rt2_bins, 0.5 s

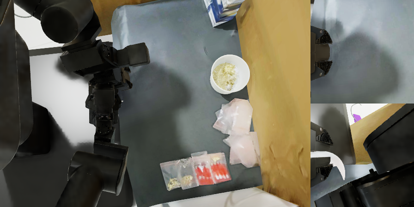R 68 120 -18, -3 80 -60, 98 -9 -17, 10. L 143 107 25, 29 0 -96, 2 -100 0, 0. Camera 197 -132 946, 2 17 -99, 99 -12 0

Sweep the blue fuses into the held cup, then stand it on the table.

0 110 127 134 128 128 128 255 139 155 175 128 128 128 255
